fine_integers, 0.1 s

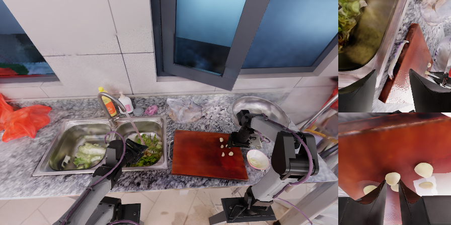R 301 -307 52, -2 1 -100, -96 26 2, 18. L 267 190 109, 75 -36 -55, 34 -50 80, 49. Camera -88 65 802, 66 -3 -75, -5 -100 -1
30130,-30682,5155,18984,-24883,-243,1757,26656,19034,10858,20806,9047,8037,4883

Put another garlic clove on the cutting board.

30144,-31113,5159,18863,-24742,163,3416,26638,19016,10835,20818,9025,8039,4985
